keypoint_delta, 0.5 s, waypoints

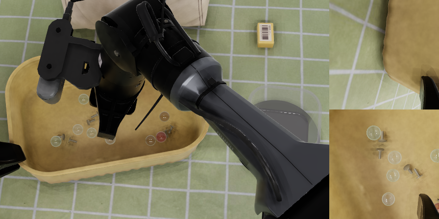R -77 817 378, -21 97 9, 17 -5 98, 18. L -191 800 292, 73 58 37, 51 -82 26, 13. Camera 865, -1 91 40, 100 1 0

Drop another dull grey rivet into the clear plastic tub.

R470511482554507523510493526 L500500500498504499502497501
